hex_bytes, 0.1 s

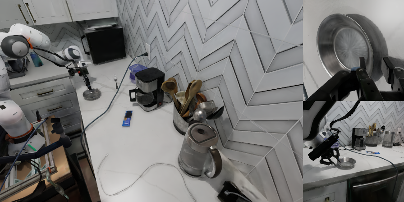R -503 718 989, 33 79 -52, -42 62 67, 26. Camera 745, 0 65 76, 100 0 0

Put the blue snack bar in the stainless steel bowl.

8027FD7A9800800800AEE
